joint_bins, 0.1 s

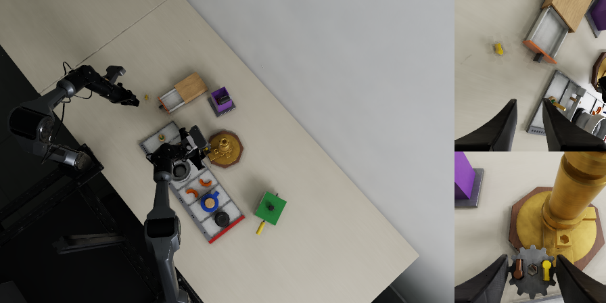R joints 58 140 -107 -47 56 93, 391 75 52, 62 -13 -78, -19 -98 1, 50. L joints 32 91 -45 -41 52 28, 282 351 115, 37 -39 -85, 44 -73 52, 27. Camera 278 -204 1387, 12 16 -98, 79 -61 0

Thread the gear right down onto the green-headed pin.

130 123 135 127 118 121 114 127 124 130 130 127 139 70
